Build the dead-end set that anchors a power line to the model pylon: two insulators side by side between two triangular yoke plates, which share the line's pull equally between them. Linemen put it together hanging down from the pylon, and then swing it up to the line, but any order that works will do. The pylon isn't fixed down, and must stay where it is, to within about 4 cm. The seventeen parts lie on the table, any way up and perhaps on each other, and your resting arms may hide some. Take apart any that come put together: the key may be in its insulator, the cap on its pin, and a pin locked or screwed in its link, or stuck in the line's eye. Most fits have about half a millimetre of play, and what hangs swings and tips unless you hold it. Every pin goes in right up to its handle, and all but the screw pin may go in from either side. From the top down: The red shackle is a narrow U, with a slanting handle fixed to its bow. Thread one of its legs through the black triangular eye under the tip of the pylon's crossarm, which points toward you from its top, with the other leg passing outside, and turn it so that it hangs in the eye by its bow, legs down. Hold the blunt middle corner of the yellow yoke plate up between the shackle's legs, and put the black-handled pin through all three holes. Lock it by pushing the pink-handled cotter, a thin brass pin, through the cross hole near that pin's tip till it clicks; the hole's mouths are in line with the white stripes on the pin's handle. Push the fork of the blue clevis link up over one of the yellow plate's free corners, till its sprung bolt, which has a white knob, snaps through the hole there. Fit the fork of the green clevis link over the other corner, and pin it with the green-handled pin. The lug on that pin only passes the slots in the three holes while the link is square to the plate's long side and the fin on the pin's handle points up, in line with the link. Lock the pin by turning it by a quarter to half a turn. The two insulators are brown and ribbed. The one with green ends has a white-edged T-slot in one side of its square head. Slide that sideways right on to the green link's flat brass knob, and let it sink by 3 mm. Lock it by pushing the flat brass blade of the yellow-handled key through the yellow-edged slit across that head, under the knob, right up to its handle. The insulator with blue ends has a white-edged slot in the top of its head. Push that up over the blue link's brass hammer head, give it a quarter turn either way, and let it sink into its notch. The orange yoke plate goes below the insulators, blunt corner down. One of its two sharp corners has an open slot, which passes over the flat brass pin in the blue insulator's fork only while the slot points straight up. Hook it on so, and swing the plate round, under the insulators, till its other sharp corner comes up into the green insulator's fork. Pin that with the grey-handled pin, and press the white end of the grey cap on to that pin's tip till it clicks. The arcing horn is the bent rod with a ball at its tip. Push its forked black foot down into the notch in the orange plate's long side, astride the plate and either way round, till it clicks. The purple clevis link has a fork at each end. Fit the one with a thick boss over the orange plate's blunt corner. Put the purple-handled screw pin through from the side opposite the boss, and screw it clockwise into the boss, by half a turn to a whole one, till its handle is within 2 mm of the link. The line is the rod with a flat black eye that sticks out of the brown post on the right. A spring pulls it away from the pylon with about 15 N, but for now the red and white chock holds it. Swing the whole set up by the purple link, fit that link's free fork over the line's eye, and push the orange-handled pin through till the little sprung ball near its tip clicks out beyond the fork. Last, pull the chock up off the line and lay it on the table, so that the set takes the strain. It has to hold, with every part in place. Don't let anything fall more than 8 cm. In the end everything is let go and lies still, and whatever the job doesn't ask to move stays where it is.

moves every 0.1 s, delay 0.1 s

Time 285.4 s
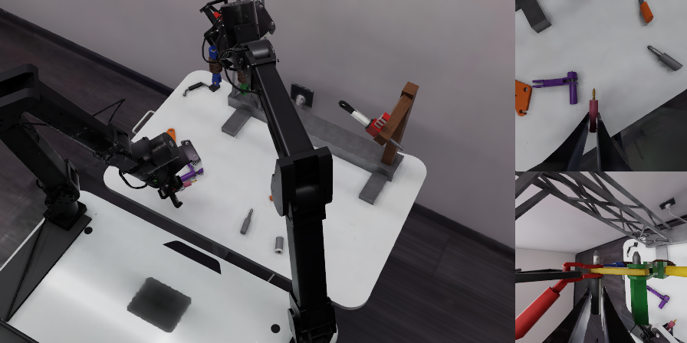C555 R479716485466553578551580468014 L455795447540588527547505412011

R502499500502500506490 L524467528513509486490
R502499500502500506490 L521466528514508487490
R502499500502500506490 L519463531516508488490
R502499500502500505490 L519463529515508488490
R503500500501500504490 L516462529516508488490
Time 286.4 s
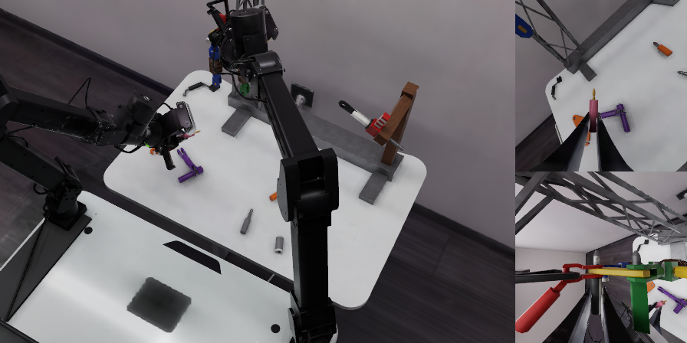C555 R479716486460545580542587473014 L457777472557567548533534412011

L509454527519507491490
L507451528521507492490
L508454524519506492490
L507452524521507492490
L505449525522507493490
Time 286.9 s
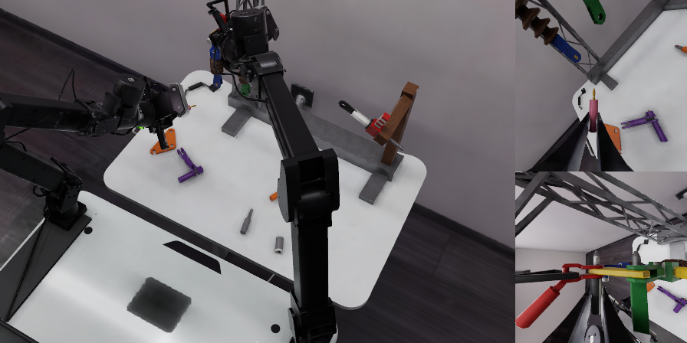C555 R479716486460545580542587473014 L455766483561555557529551419011

L506451522520506493490
L506449520522507494490
L504447521524508495490
L505452517521507495490
L506450516522508495490
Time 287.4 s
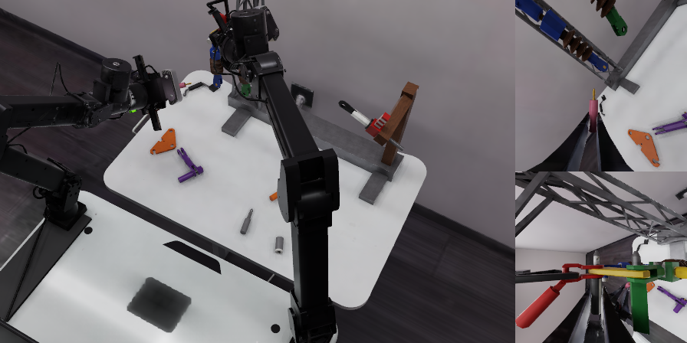C555 R479716486460545580542587473014 L452755492565542564524569431011

L505447517524509497490
L506440518528509497490
L507440516529510498490
L510443513528511499490
L512444511529511500490
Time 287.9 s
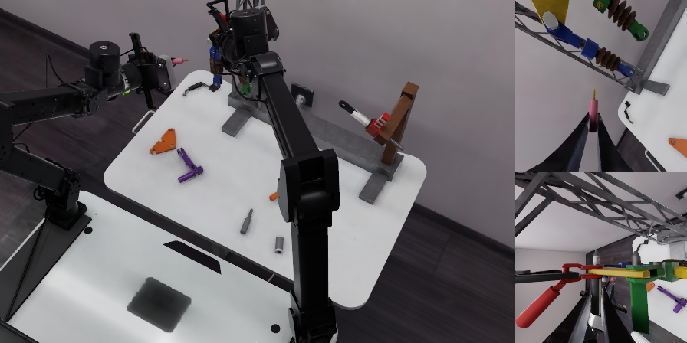C555 R479716486460545580542587473014 L452741500570526566515585450011

L515446508529512500490
L516447506529511500490
L519449504529511500490
L521450503529511501490
L523453501529511501490
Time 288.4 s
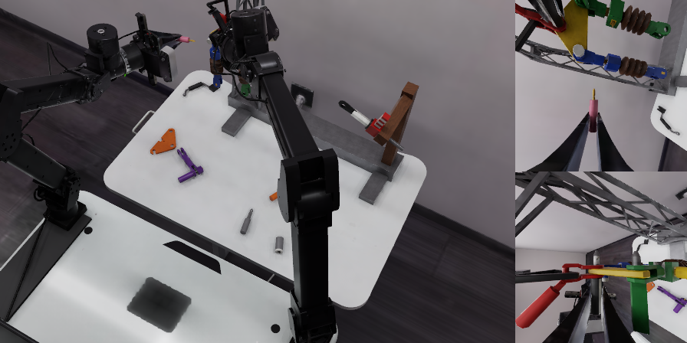C555 R479716486460545580542587473014 L457728505578512562503597477011

L526454498529511500490
L526458496528509499490
L524460495526508498490
L520463495523507498490
L516465494520506497490
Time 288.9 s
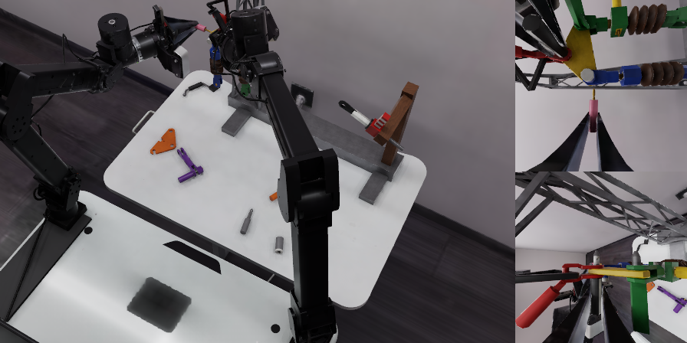C555 R479716486460545580542587473014 L467720507584500554496600506011

L514468493517505496490
L512470493515504496490
L510471493514504496490
L509471494514503495490
L509471494514503495490
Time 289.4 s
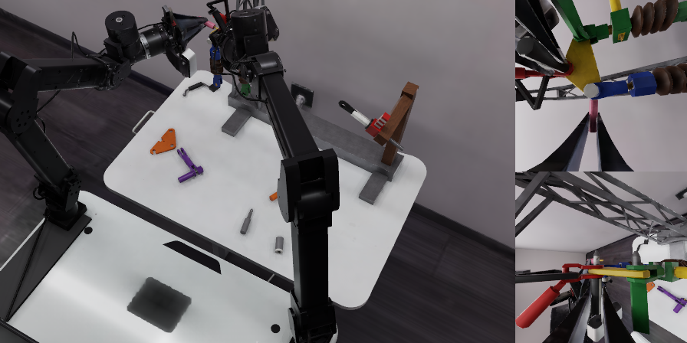C555 R479716486460545580542587473014 L472717506587496550494598518011

L510470494514504495490
L507471495512503495490
L504473495510502495490
L502474494508502495490
L502475494508502495490
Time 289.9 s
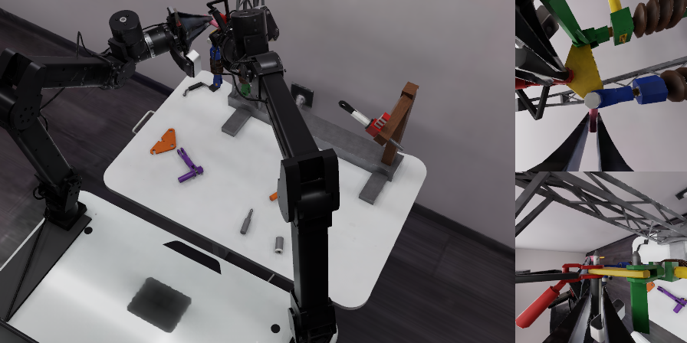C555 R479716486460545580542587473014 L475716506588493548494597525011

L502475494508502495490
L501475495508502495490
L500480496506502495490
L500487497504502497490
L500494498
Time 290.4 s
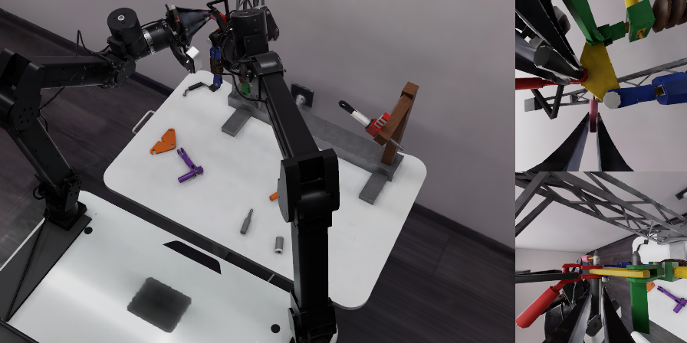C555 R479716486460545580542587473014 L476710505588487546498595531011

L500497499
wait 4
L502500498500499500490
L504500495500498500490
L504500494501497501490
L502503497500497501490
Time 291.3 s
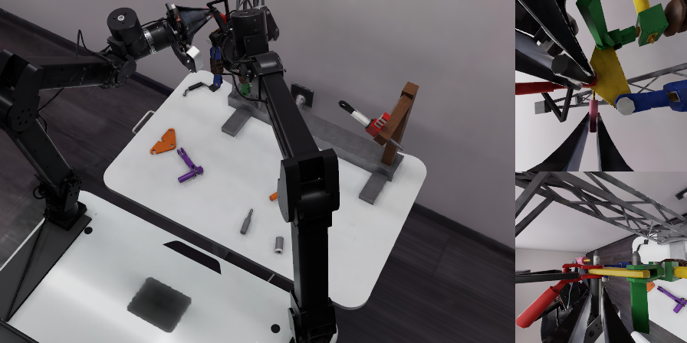C555 R479716486460545580542587473014 L477708503588485545500595533011

L500506501
L500506502
L500505502
L500505502
L500505501
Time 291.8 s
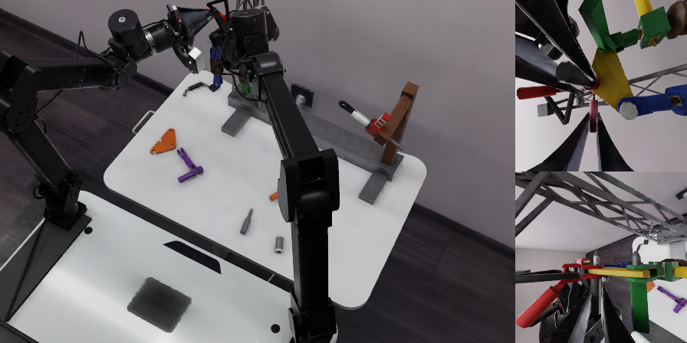C555 R479716486460545580542587473014 L477708502587485546499595533011

L500505501
L500503501
hold
hold
hold
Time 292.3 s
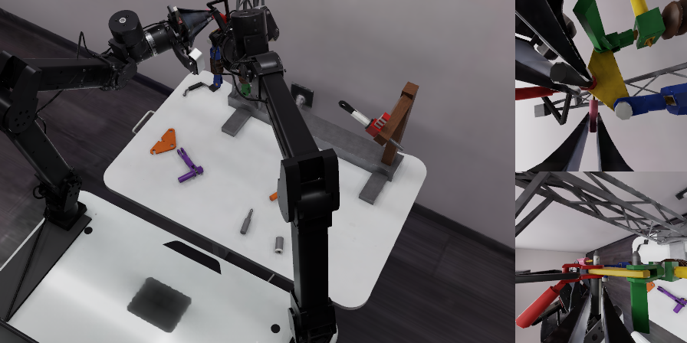C555 R479716486460545580542587473014 L477709503587486547498595532011

hold
L500500500
L500501499501500501490
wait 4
L501499499
L502499499
L502499498
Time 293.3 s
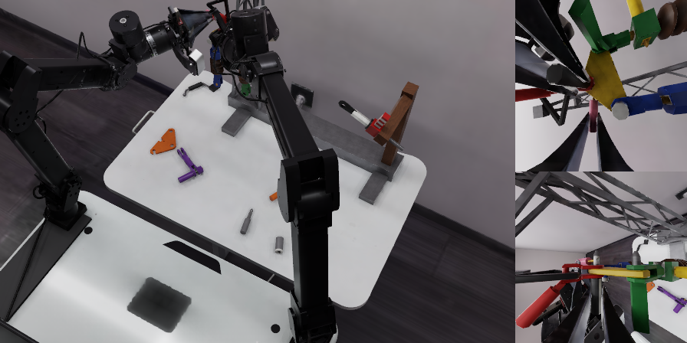C555 R479716486460545580542587473014 L477710502587487547497595533011

L502499498
L503499499
L503500498
L502500499
hold
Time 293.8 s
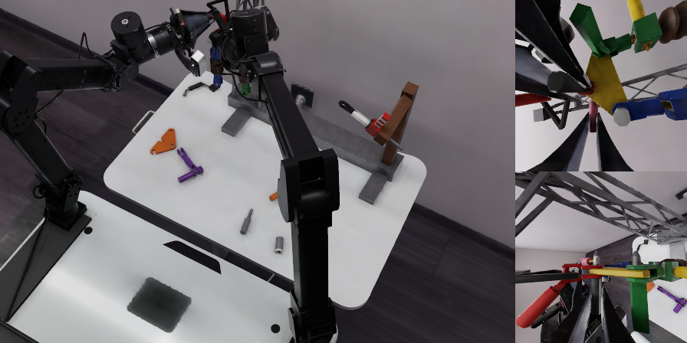C555 R479716486460545580542587473014 L478710502587487547497595533011

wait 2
L503500498
L505501497
L506501496
L507501496
L507502496
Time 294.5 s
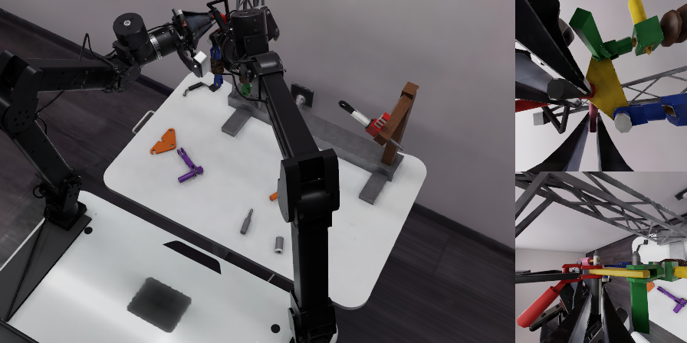C555 R479716486460545580542587472014 L480710501587486548497594533011

L507502496500502500490
L505501497
L503501498
L502500499
L502500499
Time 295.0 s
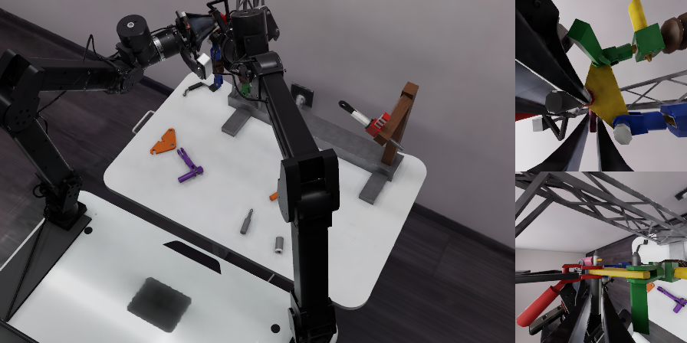C555 R479716486460545580542586472014 L481710500587486547497594533011

L502500499
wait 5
R499499500500500500515 L500501499499500500515
R500499500500500500515 L500501499499500500515
R500500500500500500512 L500501499500500500512
hold
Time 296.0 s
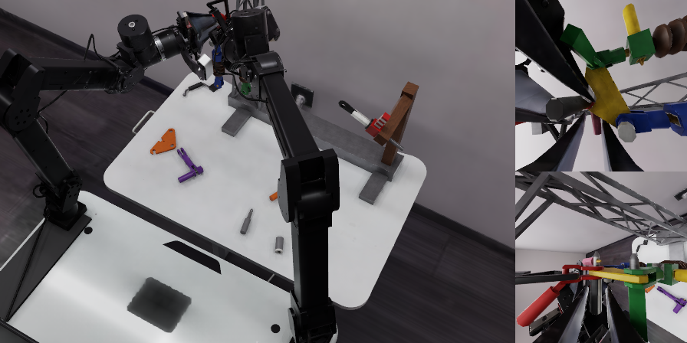C555 R480716486460545580542587472026 L482711500588487546497595532024

L499499501
L499499501
hold
R506495496 L485502494
R513491491 L472504488
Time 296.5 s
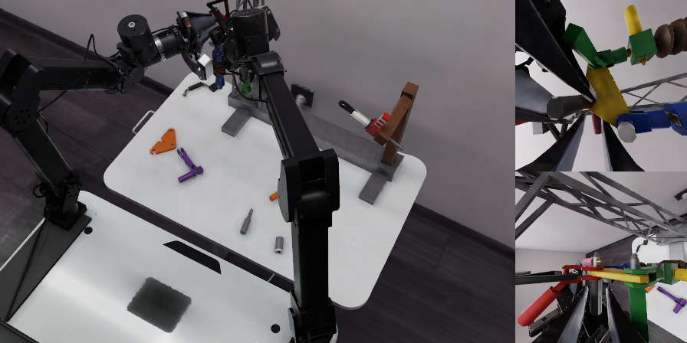C555 R480716486460545580542586472027 L481711499588487546497595533024

R512491491 L477501489
R513491489 L485508500501500507534
R514492487 L486518509502499515534
R514494478497500498500 L484530513502499521522
R513495472496501497500 L486534511502500523500
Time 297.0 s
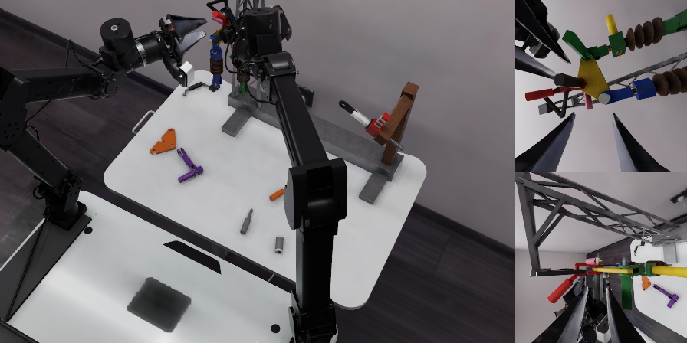C555 R487710480461545580541587472027 L470717500588498548483593534058

R508510468492500494500 L489536508501501522500
R506524469488498491500 L491535505500501520500
R504530472487498491500 L494531503500502516500
R502535477487496491500 L495532502499502515500
R500536480488495491500 L495533502499503516500
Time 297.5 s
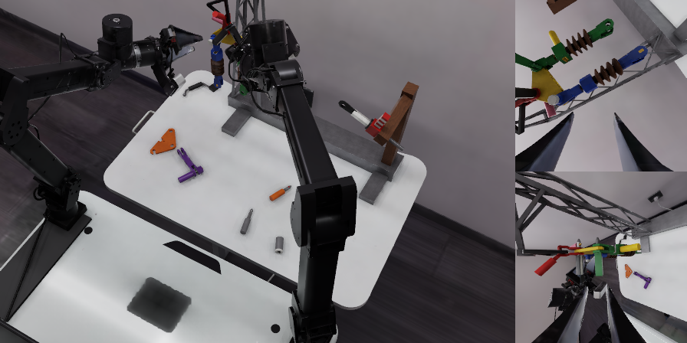C555 R490717467465560572550577460027 L466733502585524547458585533058

R498537483488494491500 L495532502499502516500
R497539483488493491500 L495533500499502516500
R496541485487493491500 L495534500499502516500
R496542486487493492500 L495533499498503515500
R496542485487492492500 L495533497498503515500
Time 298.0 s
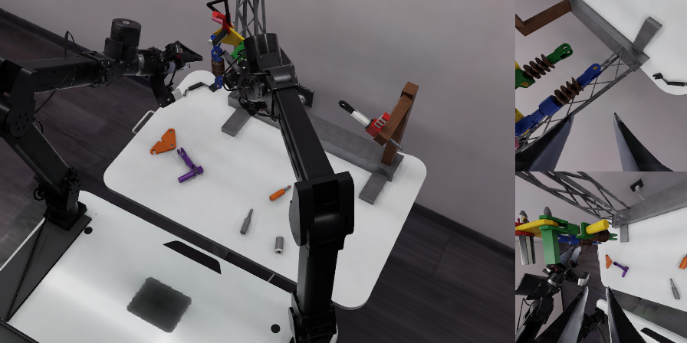C555 R490731460467574558561564454027 L464747502579543543442575532058

R497541484487492492500 L494533496498503516500
R496540484487492493500 L494532496498503516500
R496541483487491493500 L493532495498504516500
R497541482486491493500 L493532494498505516500
R497538482487491494500 L493530493497504515500
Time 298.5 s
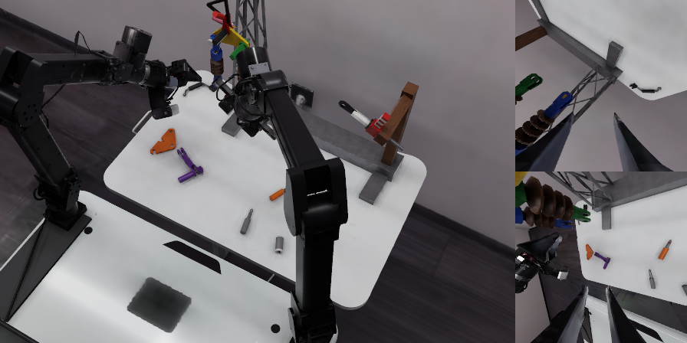C555 R489748453471588538574546451027 L461763500568563537427559533058

R498538481486491494500 L491529492497504515500
R498539480486491494500 L490529492497505516500
R499537480486491495500 L490527492498505515500
R499536478486491495500 L489526491498505515500
R501536476485490495500 L488526490497505516500
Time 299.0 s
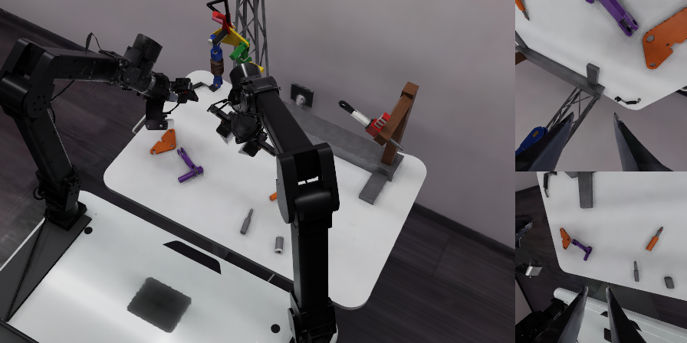C555 R489763447475595518583531453027 L457776497554578531417543536058

R501533477486491495500 L488524491497505515500
R502533475485491495500 L486522490497506516500
R503534474484491495500 L485522490497506517500
R504531475485492496500 L486520490497505515500
R506530473484492496500 L484519490497506516500
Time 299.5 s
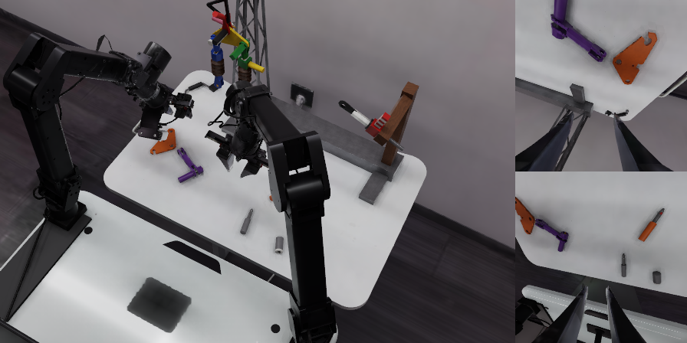C555 R490776439480598498590517459027 L452785494538589525412527540058

R507527474484492496500 L483517490497506516500
R508526474485493496500 L484515490497506515500
R506516481490495498500 L489510492498504510500
R507511484491496498500 L490507494498503508500
R508511484490497498500 L490507495498503508500
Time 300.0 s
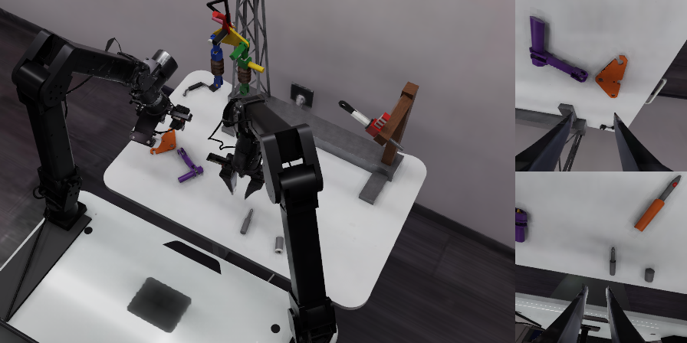C555 R492785432486597481594507466027 L447791491523595520412512546058

R509512483490497497500 L489507494498503508500
R508509485491497498500 L491506494498503507500
R506507486493497498500 L492505495498503506500
R506507487493498498500 L492505495498503506500
R506507487493498498500 L493504495498502506500
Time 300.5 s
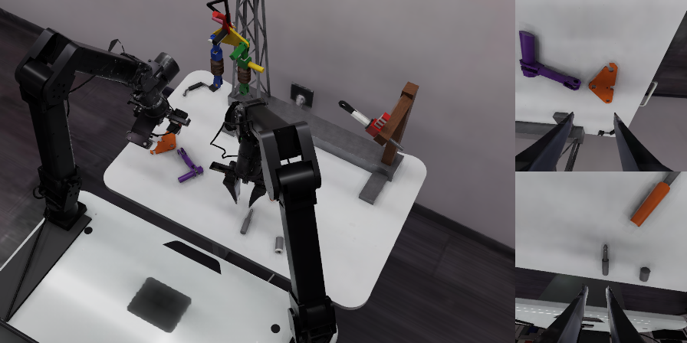C555 R494789429488595472595502469027 L444793490515597519413505548058

R507507487493498498500 L493504495498502506500
R507506487493498498500 L493504495498502506500
R506504489494498498500 L494503496498502504500
R504503490495499498500 L495502496499502503500
R504501491496499498500 L496501496
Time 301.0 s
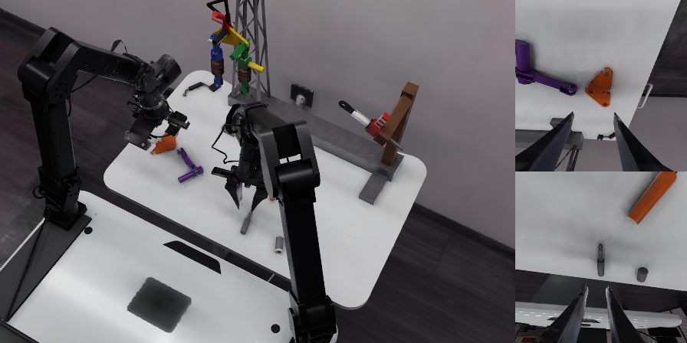C555 R496791427490594468596500471027 L443794489512598518413501550058

R503501492496500499500 L496501497
R503501492496500499500 L497501497
R502501492496500499500 L497500497
R502501493497500499500 L497500497
R501501496 L498500498
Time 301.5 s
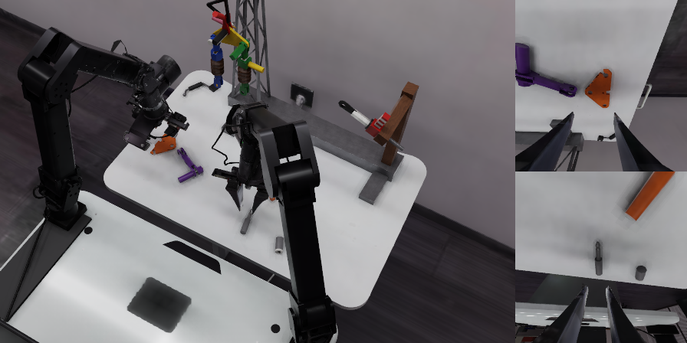C555 R496791426491594466596499471027 L442794489511598517414501550058

R500500498
hold
hold
R499507499506500498500 L498511499506500496500
R498515498513500496500 L496523498512500491500
R496517500518500495500 L499528502512500492500
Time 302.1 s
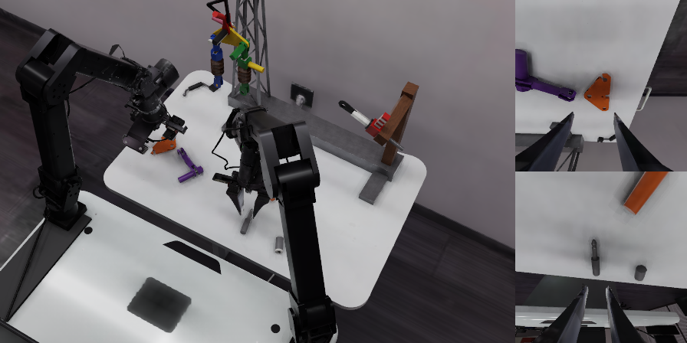C555 R497794423494595468596496472027 L440799486513597521414501551058

R496514506518501497500 L505522509510500493500
R497510508515502498500 L506516510507499495500
R498510508510502498500 L503511506504499497500
R498510506507501499500 L502507504
R499509505505501500500 L501505503
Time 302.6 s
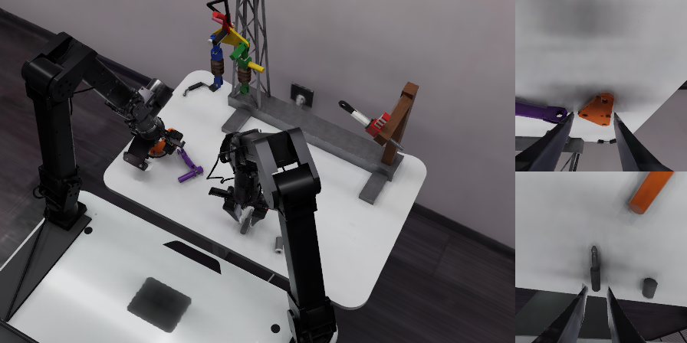C555 R496800422498599485596498471027 L441806488519593530414501551058

R500509503504501500500 L500505502
R499508504503500499500 L500505502
R499505503 L500504502
R499505503 L500503500
R499506503 L499503499
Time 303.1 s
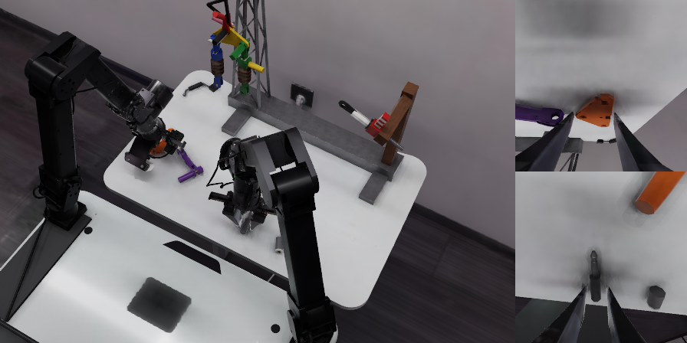C555 R495803422499599487596498471027 L441807489519593532414501551058

R500508503 L499503499
R500505502 L499503499
R500502502 L499503498
R500500503 L499502498
R500500502 L499502498
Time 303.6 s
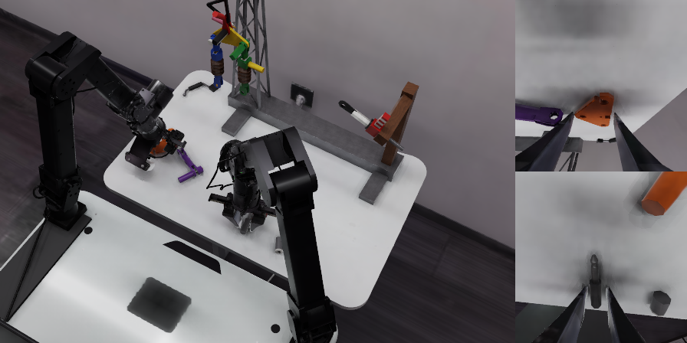C555 R495805422499599487596498471027 L442807490520593532414500551058

R500501502501501500473 L499502497498500500460
R500500502501501500473 L499502497498500500460
R501500501501500500485 L500502496498501500460
R502500500501500499487 L500502496498501500460
R502500500500500499487 L500502496498501500460
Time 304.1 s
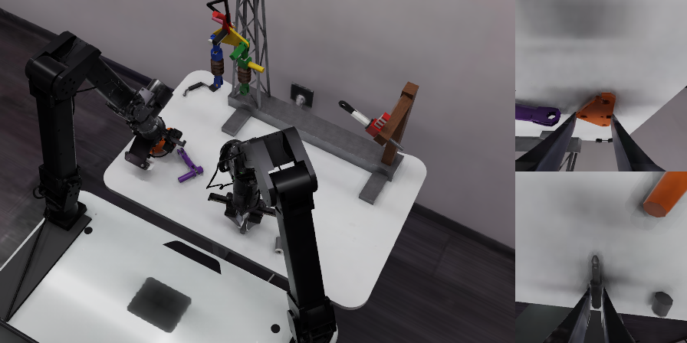C555 R495805423498599488595499470014 L441807490519593533413500550049

R502500500500500499487 L500502496
L500502496
L500502496
L500502496
L500502496
L500502496
L500502496
L501502496
L501502496
L500502496
L500502496
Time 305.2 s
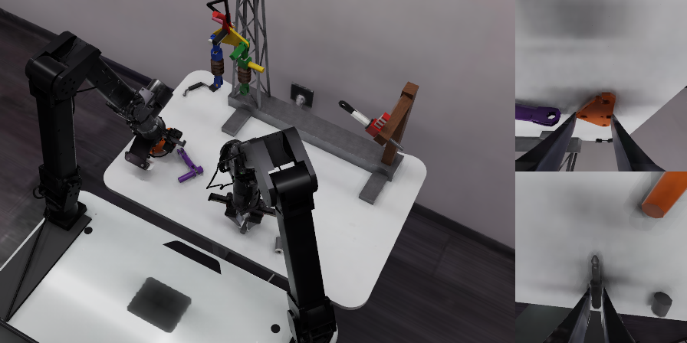C555 R495805423499599489596498470014 L441807490519593533413500550049

L500502496
L500502496
L500502496
R499486500 L499488494
R499473501 L497475492
R499462502 L497464493
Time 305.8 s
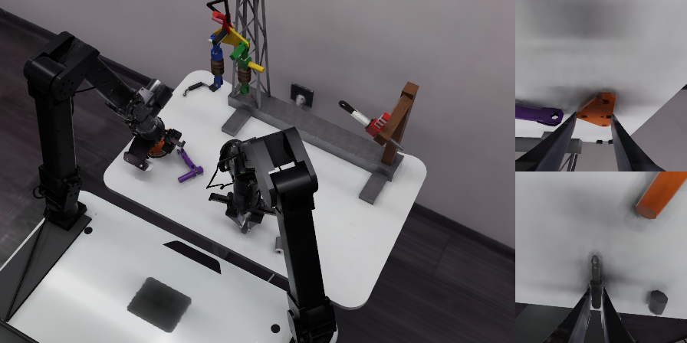C555 R496803423500599489595497470013 L440805488519594530414501551049

R498460502 L499460499
R495472508502504508490 L504473506504493497490
R491483515505508514490 L509487513506485494490
R488487522507510519490 L512493518508480492490
R486485525508509521490 L514493521510479490490
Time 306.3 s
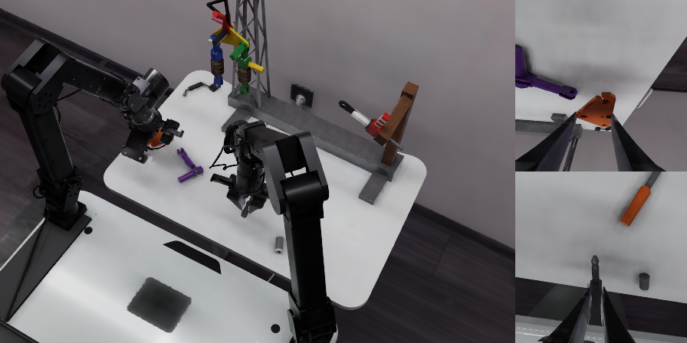C555 R496792427491599493593506465013 L441795487519593532409504542049

R486481526509508522490 L514491521510479489490
R487479527510508522490 L514490521509479488490
R489476528511508521490 L514489521509479487490
R490473528511507521490 L514489519509479486490
R492470527512506522490 L514488518509480485490
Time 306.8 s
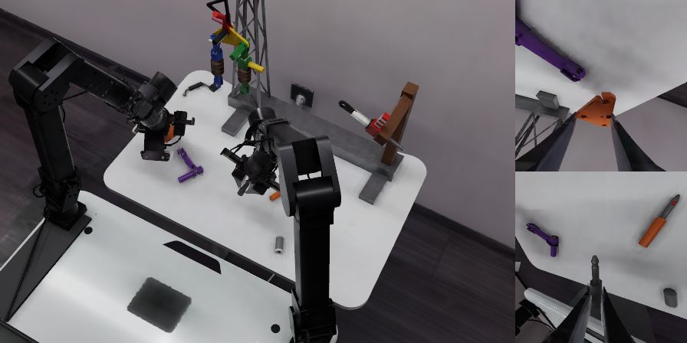C555 R493786438465593510581536454013 L446795493521586546402516514049

R494467527513505522490 L514487518508480485490
R496463526513503522490 L514486518508480484490
R498460526514502521490 L514485517508481483490
R500458523515501521490 L515483516508481483490
R502456521516501520490 L514483515508482483490
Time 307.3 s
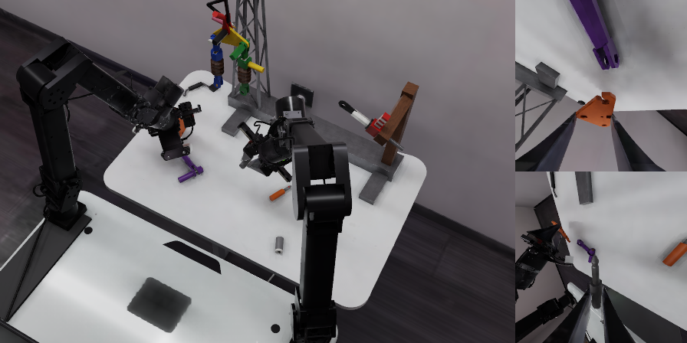C555 R494775450443576530563564456013 L451793497522578558407535489049

R499467513511499515490 L510486512507487487490
R500465511512498514490 L509485513506488487490
R503461510513497515490 L510485512506487485490
R503463509512498513490 L510485511506489487490
R499476505508497508490 L511484511506488486490
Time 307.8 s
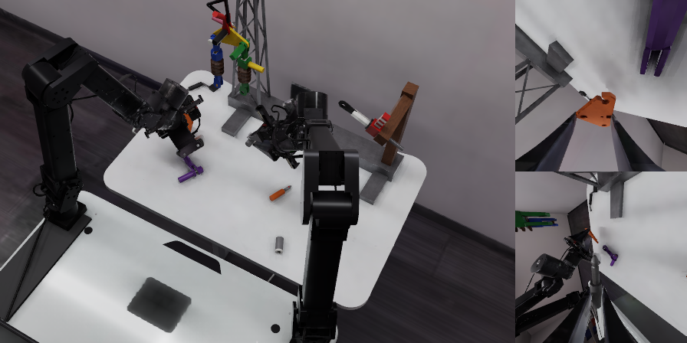C555 R498763456431558543547581466013 L454791500524572565418551474049

R494487500504497505490 L511483511506485483490
R494490499503497503490 L512481512507484480490
R495490500503497503490 L512479512507484479490
R495490500503497503490 L511479511507484479490
R495490500504497503490 L512479510506484478490
